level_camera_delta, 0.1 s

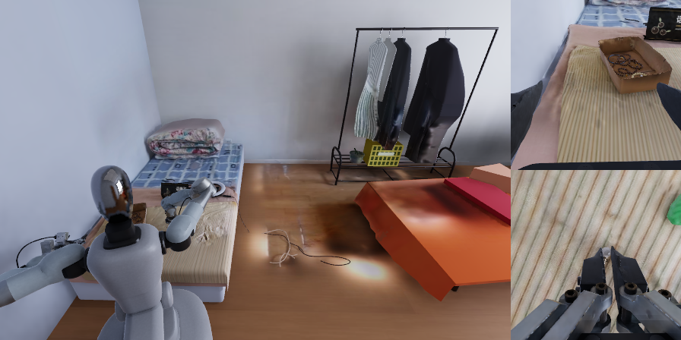R -597 1263 1410, -14 94 31, 91 0 41, 7. L -1009 1028 1075, -9 28 96, 100 2 9, 92. Camera 1275, 0 49 87, 100 0 0

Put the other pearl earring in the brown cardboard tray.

R500482501500500500493 L500500500500500500501
